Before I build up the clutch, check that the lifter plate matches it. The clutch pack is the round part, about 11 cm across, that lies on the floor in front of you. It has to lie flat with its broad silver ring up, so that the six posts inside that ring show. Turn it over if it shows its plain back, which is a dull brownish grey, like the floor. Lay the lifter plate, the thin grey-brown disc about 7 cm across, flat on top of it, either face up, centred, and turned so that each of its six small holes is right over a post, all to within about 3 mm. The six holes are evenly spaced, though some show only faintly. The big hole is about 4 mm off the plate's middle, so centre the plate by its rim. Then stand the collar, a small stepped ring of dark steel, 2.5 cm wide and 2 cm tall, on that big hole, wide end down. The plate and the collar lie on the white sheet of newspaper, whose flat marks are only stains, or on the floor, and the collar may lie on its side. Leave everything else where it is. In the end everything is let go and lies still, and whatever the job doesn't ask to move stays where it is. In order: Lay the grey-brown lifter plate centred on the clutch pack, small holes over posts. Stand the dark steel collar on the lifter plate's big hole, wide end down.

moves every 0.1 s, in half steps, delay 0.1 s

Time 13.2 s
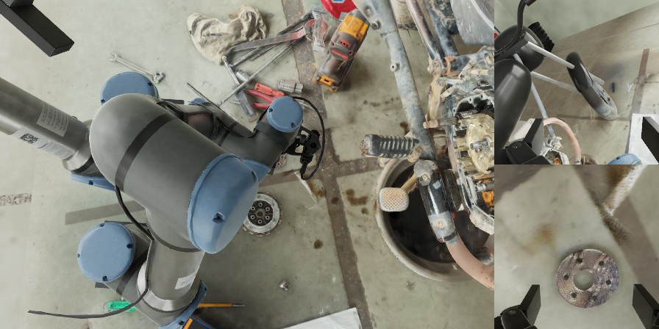C576 R518792328500600500466500406082 L466561271571536440431551449088

R501516496
R501514496
R501512496
R500508498
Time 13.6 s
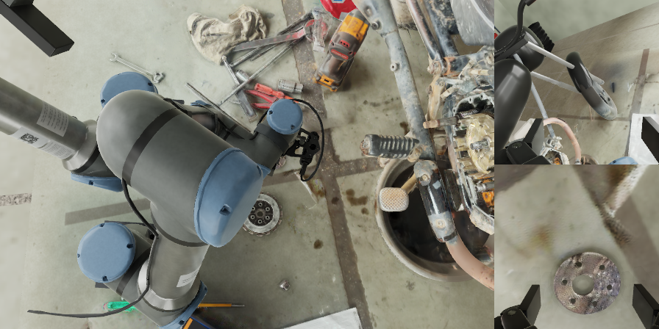C576 R518794328500600500466500406082 L466561271571536440431551449088

R500508498
R498508498
R498508498
R500508500
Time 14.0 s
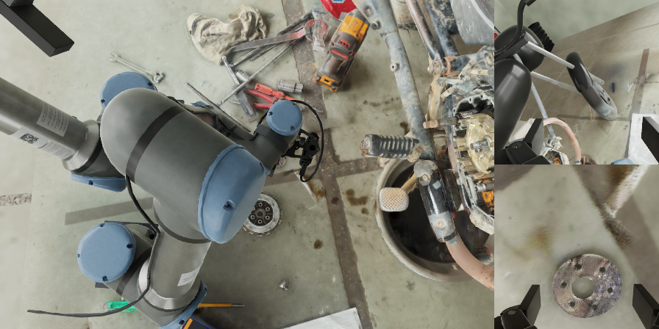C576 R518796328500600500466499406082 L466561271571536440431551449088

R500506500
R500506500
R500506500
R500506500
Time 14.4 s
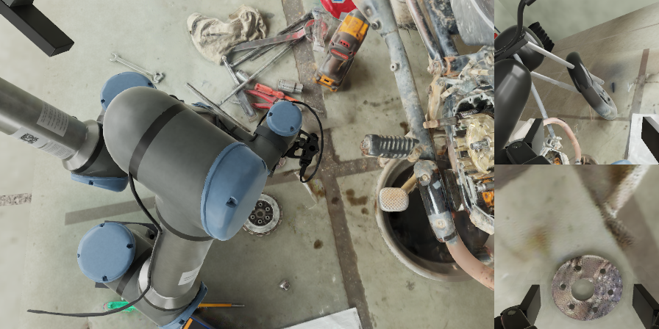C576 R518797328500600500466500406082 L466561271571536440431551449088

R500506500
R500506500
R500506500
R500506500
